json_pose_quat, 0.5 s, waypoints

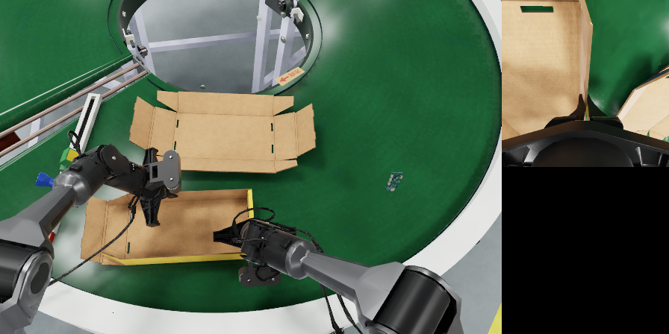R 292 -52 28, 41 1 -91, 4 -100 1, 9. L 376 125 40, 16 -45 -88, 99 8 14, 2. Camera -2 2 850, 48 -6 -88, -2 -100 5
{"right": {"position": [0.292, -0.052, 0.028], "rotation": [0.001, 0.977, 0.021, 0.210], "gripper": 0.009}, "left": {"position": [0.376, 0.125, 0.040], "rotation": [0.220, 0.669, 0.701, -0.113], "gripper": 0.002}}

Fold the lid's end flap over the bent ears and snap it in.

{"right": {"position": [0.284, -0.054, 0.019], "rotation": [-0.001, 0.980, 0.033, 0.199], "gripper": 0.000}, "left": {"position": [0.387, 0.119, 0.047], "rotation": [0.241, 0.661, 0.704, -0.104], "gripper": 0.020}}
